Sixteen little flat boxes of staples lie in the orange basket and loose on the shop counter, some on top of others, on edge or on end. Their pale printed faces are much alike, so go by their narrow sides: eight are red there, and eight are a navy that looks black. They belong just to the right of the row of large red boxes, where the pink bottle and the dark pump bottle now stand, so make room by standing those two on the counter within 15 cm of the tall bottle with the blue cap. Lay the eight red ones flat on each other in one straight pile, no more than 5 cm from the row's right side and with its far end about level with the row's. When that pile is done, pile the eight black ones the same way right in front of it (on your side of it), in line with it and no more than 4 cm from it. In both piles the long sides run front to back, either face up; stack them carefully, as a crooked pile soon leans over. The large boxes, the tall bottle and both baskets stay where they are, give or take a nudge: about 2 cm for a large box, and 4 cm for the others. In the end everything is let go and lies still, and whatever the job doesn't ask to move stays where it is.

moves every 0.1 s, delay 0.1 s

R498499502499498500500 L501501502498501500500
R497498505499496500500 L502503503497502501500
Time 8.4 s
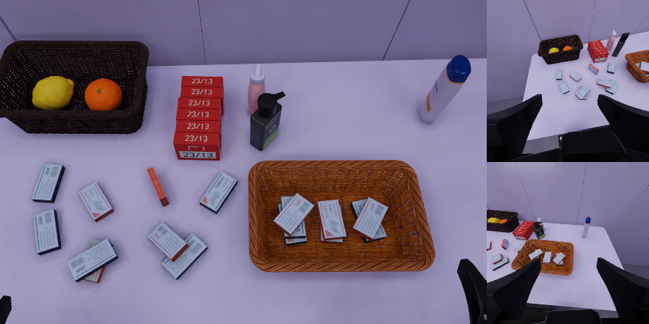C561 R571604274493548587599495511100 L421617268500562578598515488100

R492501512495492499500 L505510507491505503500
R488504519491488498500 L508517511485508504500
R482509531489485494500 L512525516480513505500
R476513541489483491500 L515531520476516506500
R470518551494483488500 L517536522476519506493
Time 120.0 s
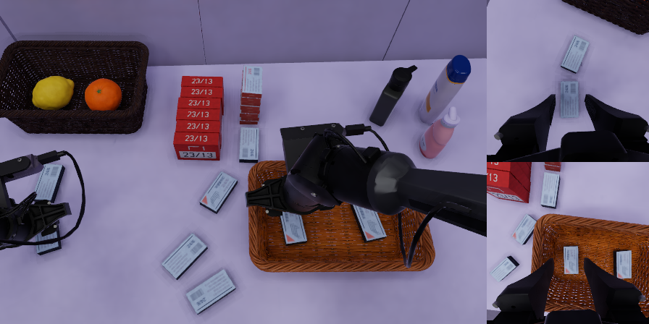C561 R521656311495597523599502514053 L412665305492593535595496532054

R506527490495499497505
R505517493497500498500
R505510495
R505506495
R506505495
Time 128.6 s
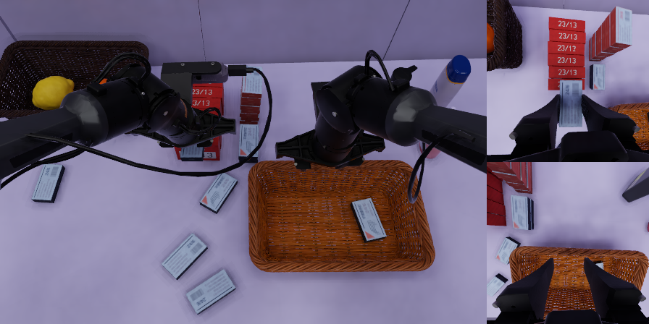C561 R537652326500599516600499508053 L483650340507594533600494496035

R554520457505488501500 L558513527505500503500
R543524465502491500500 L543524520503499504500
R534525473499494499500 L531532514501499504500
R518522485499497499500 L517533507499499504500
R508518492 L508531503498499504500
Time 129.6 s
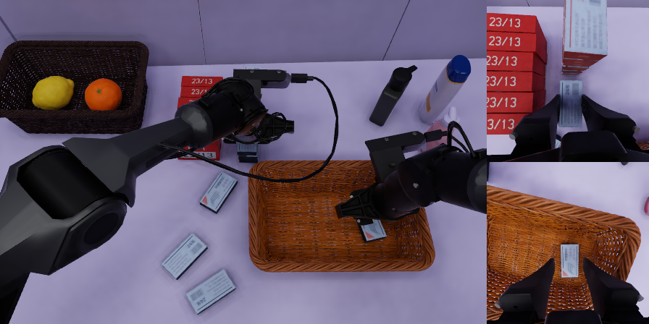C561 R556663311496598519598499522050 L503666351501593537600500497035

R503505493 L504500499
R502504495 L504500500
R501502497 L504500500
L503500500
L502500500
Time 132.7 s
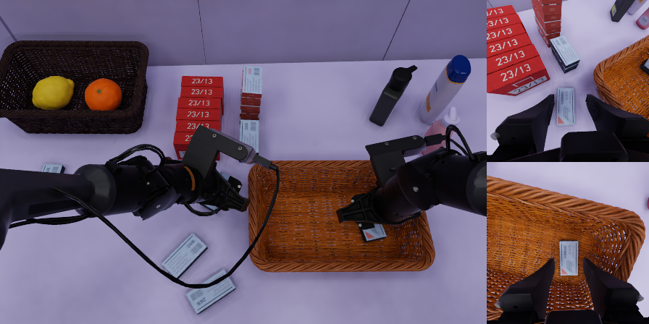C561 R557664310497598518598499522050 L493663325535582545585493447058

L494506498
L495505498
L496503499
L498501499
hold
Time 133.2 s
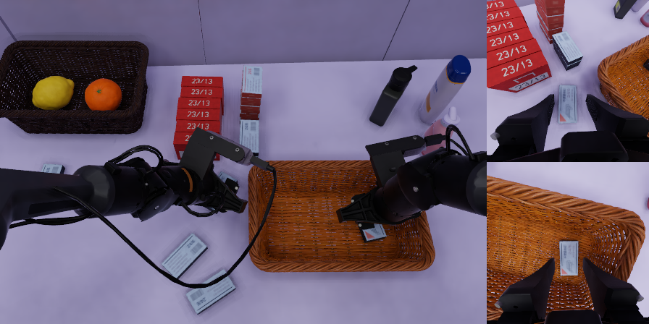C561 R557664310497598518598499522050 L491665325534583544585493449058

hold
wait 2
L500504500
L500508500
L500515500
L499520500
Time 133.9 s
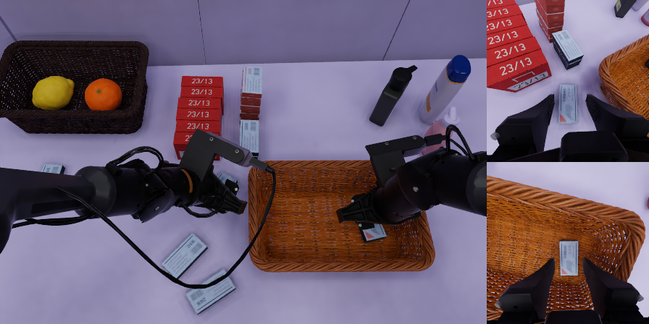C561 R557664310497598518598499522050 L491666324534583544585493448058

L500518500499500500495
L500513501499500500495
L500507501500500499492
L501503501500500499494
L501500501500500499492
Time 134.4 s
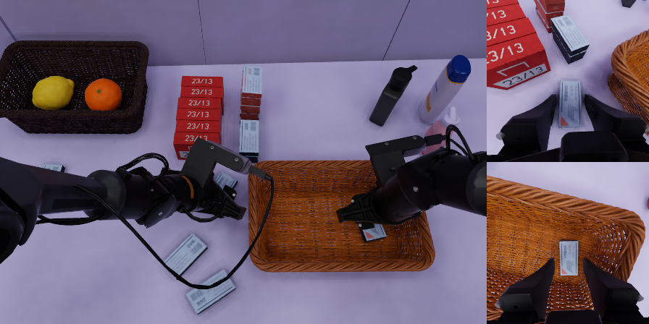C561 R557664310497598518598499522050 L491672324534583544585492448050

L500501500500500500495
L500501500500500500487
L500501500500500500489
L500495500500500499494
L500490500501500499500
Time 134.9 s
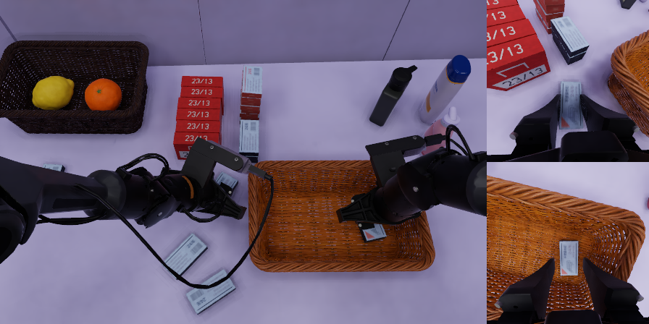C561 R557664310497598518598499522050 L491672325535583544585492448034

L500484500502500498500
L501479500503500498500
L501483501503500498500
L501489501
L500494501
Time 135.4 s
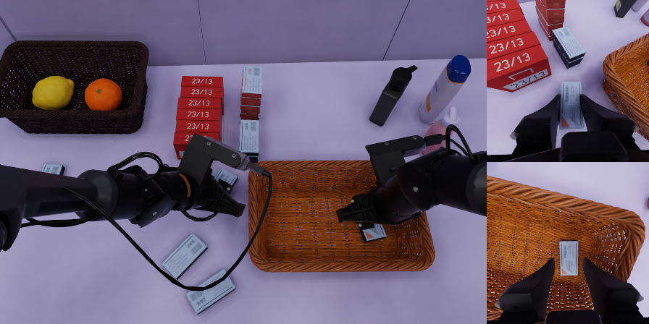C561 R557664310497598518598499522050 L491668325536581546585492448034

L500495501
L501494501
L501494501
L501495501
L500497501
hold
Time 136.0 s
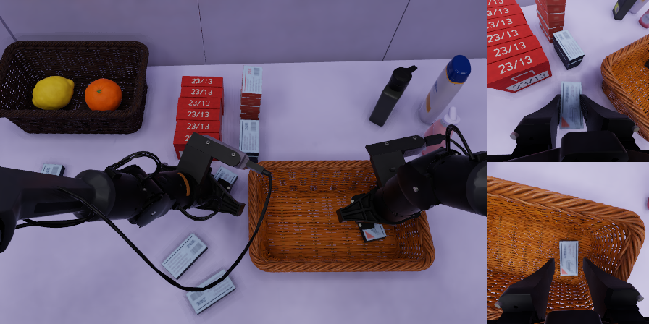C561 R557664310497598518598499522050 L491667325536581546585492448034

hold
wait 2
R500504500 L502496504500499499500
R500507500 L504491508
R500515500 L510478518500495496500
R501521500 L516466527500492495500
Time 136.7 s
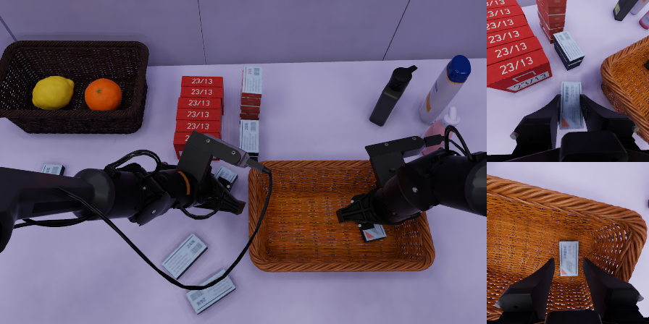C561 R557665310498598517598499522050 L491665326536581546585491449034

R500519500 L522454539498484494500
R500514501 L526448546495479494500
R500508502 L526458548496476496500
R501505501 L525474544498475499500
R501503500500500501493 L518508532498477505500
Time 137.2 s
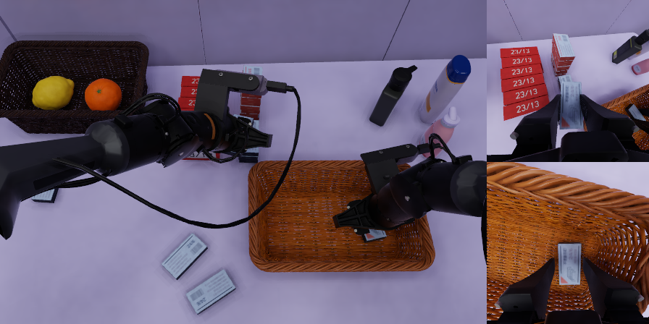C561 R557670310498598517597498522050 L500647343530579553594483472034

R501503500500500501493 L511532523497479509500
R501503500499500501486 L505542512497484509500
R500503499499500501489 L502541505498489507500
R500499500501500501494 L501529502499494504500
R500495501 L503518502
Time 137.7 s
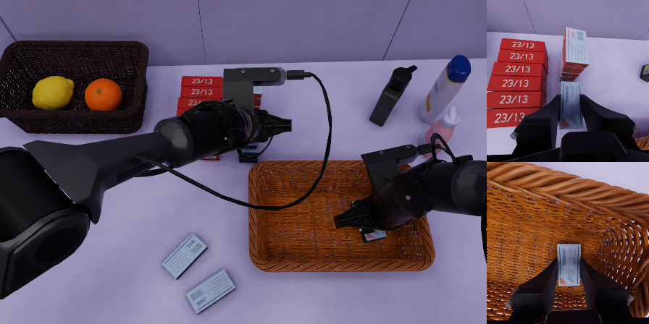C561 R557671310497598517597499523035 L503658350509583555600492495034

R500490501504500501500 L503508502
R500484501505500501500 L504503502
R499483502506500502500 L504501501
R499484503505500501500 L504500501
R499490502504500501500 L504501501
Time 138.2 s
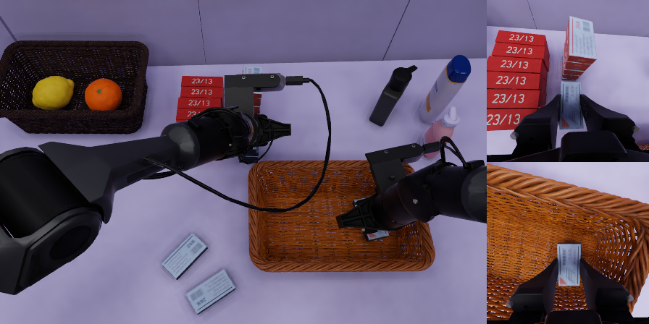C561 R558668309496598521597499523035 L503661351507584555600493497034

R499493501 L504501501
R499495501 L503501500
R499495502 L502500500
R499495503
R499495503
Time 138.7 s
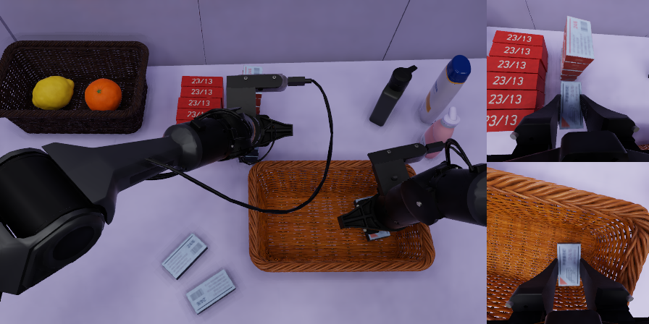C561 R558667309495597522597499523035 L504661351508583555600493497034

R499497502
R499498501
hold
hold
hold
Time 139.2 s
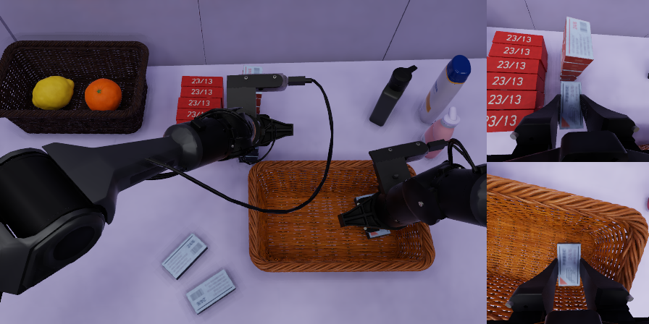C561 R558666310495597524597500522035 L504661351508583555600493497034

hold
L500501500500500500520
L500501500500500500520
L500501500500500500511
hold
L500495500
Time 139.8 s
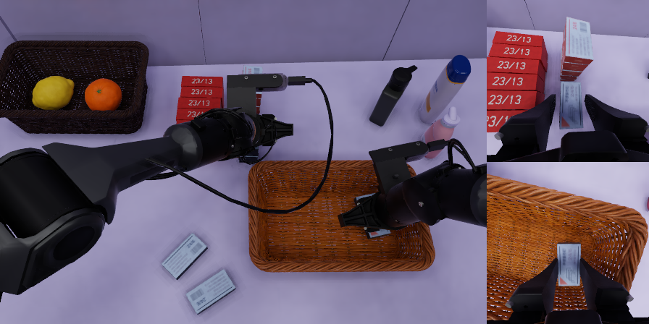C561 R558666310495597524597499522035 L504661351508583555600493497053

L500489500
R499496500499502500500 L494479489499503499500
R499492500499503500500 L490470479498507499500
R495479503499506500500 L480472459495515498500
R491467508500508500500 L473479444492521498500
R478456519500509501500 L469490435493525498500
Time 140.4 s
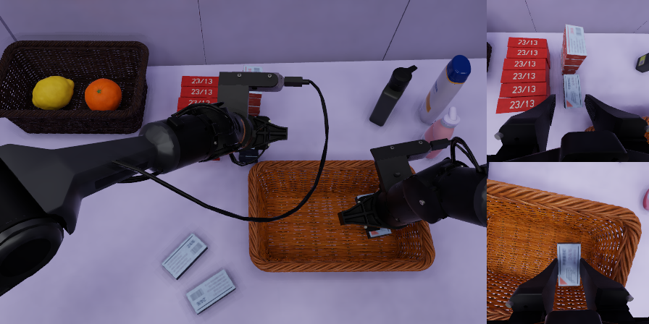C561 R557662310496597523598500519035 L500653342513585551599493487053

R468451526499509501500 L468496435496526497500
R455457534497509500500 L468502433501526498500
R446464539495509500500 L468505430506527500500
R441480541494508499500 L466512431508525503500
R440490542493507498500 L467517432509524505500
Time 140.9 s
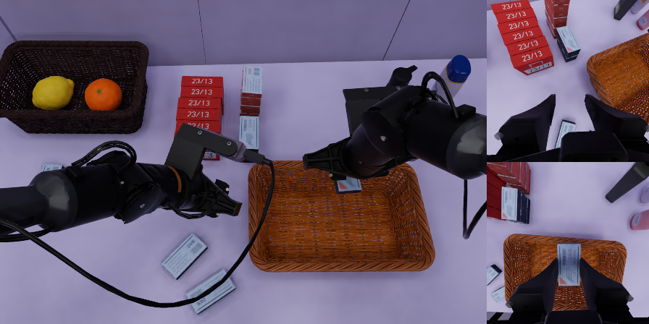C561 R540645324497597524600501508035 L486653313529587539587492452053

R440501542494507499500 L474524446505519506505
R441506542496507499500 L481529459501515507505
R446513538497506500500 L490525478501509505500
R450517534498505501500 L496521490501505502500
R459522527498504501500 L498514497
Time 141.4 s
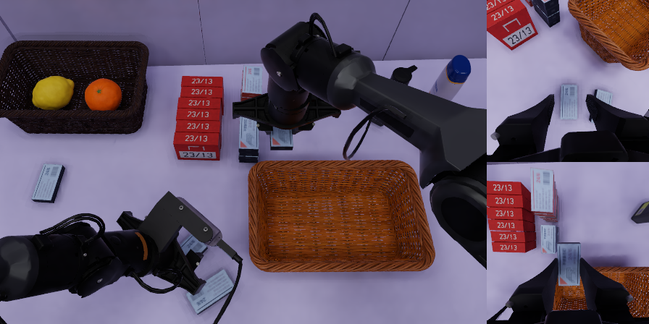C561 R515645343499598521600501500035 L477663294531589534574501433058

R465525522498503500500 L498507499
R477527513497502499500 L498504499
R486528506496502499500 L497503498
R495522501497501499500 L497503498
R498516499 L497503498
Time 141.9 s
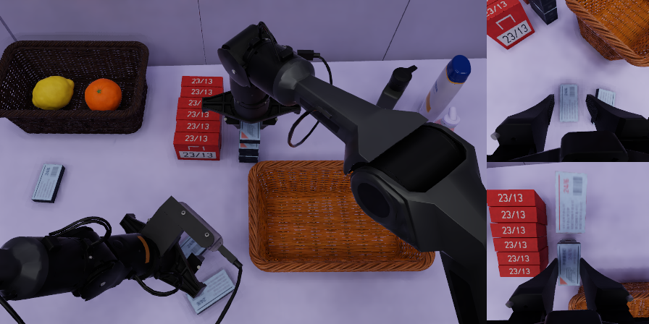C561 R505656351500598519600500497035 L478665294531588535573501432058

R498508499 L497502499
R498505499 L498501499
R499505499
R499504498
R499504498
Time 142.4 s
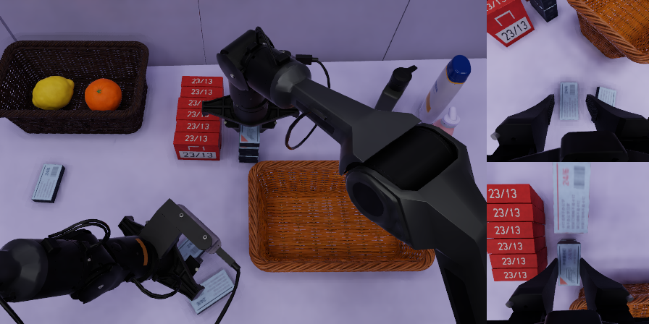C561 R505658351501598519600500497035 L477665293531589535573501432058

R499503499
R499502499
hold
hold
hold
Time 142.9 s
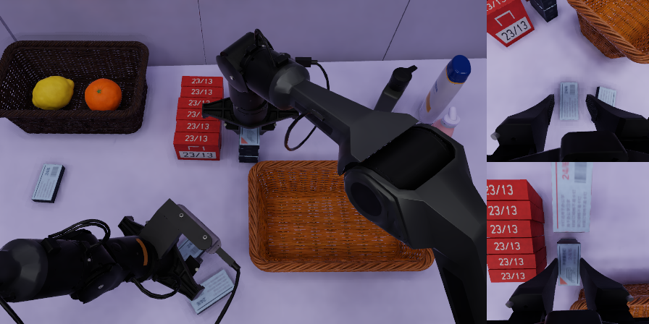C561 R505659350501598518600499497035 L477665293531589535573501432058

hold
R500500500500500500519 L500504500
R500501500500500500519 L500508500
R500501500500500500511 L500515500
L500520500
R500496500 L500518501500499500495
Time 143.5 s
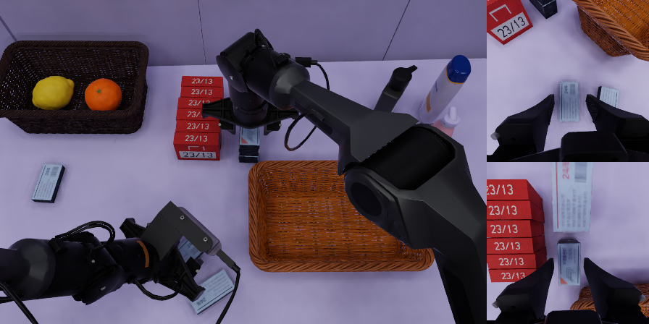C561 R504659350501598518600500497053 L477668293531589535573501432058

R500491500 L500513501500499500495
R502478499501498502500 L500507501500500500492
R504466498502495504500 L500504501500500500495
R519455492503490506500 L500502500500500501492
R534451487502486507500 L500502500500500501494
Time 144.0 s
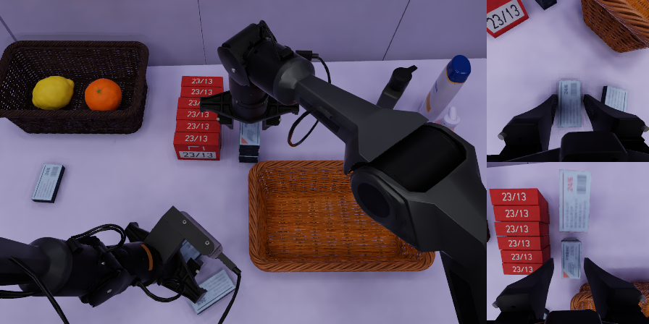C561 R504653350497598519600503500053 L477672293531589535574501432048

R553460481502483509500 L499502500500500501486
R564470478503480510500 L499502500500500500489
R570483475505480509500 L500495501501500499494
R571491473508480509500 L501490501502500498500
R571497473512483507500 L501484500503500497500
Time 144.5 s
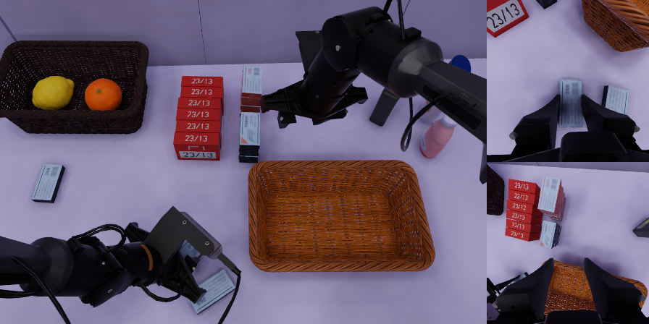C561 R527639341480596519596515523053 L477672294531589535574501432035

R571500473516486505500 L501480500504500496500
R572503474518491501500 L500485500503500497500
R573505474519495498500 L500492500
R570507475517499495500 L500496500
R568507476515503492500 L500497500
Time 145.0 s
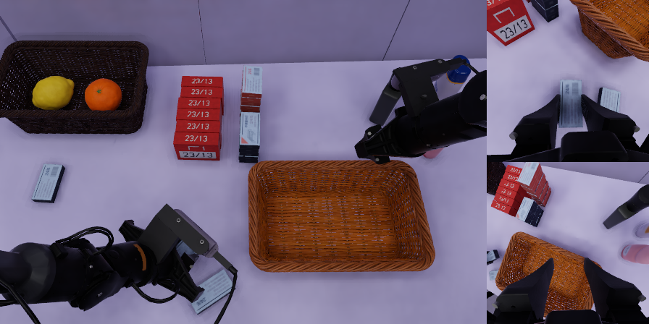C561 R557640329472590534591514538053 L477668294534586538574501433035

R557506479512505492500 L500497500
R549505482508507493500 L500497500
R534503487505506495500 L500497500
R523502491503505496500
R512501494502502497500
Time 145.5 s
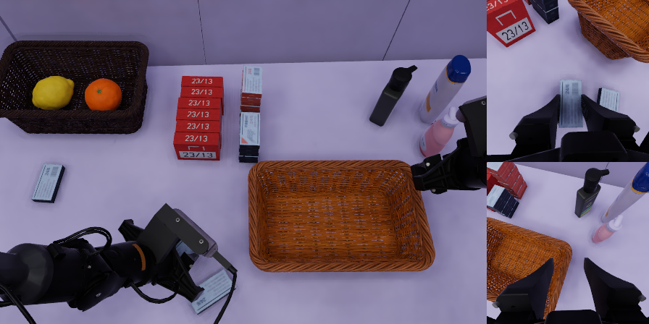C561 R577642322482587546595502532053 L477667294534586538574500433035

R507501496
R504500497
R503500497
R502500497
R502500497
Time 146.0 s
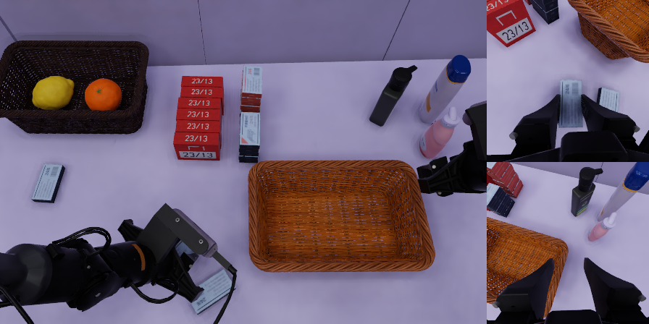C561 R579642321484587548595500531053 L477667294534586538574500433035

R501501498
hold
hold
hold
hold
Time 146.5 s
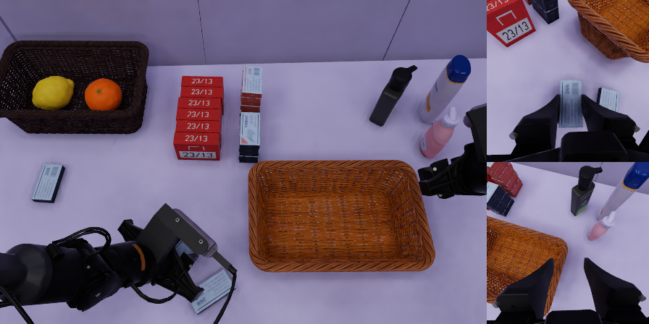C561 R579642320485587548595499531053 L477667294534586538574500433035

L501499502498498500500
L502497505497497500500
L508491516494492500500
L514484527492487499500
L521477542490481500500
L525472551489478501500
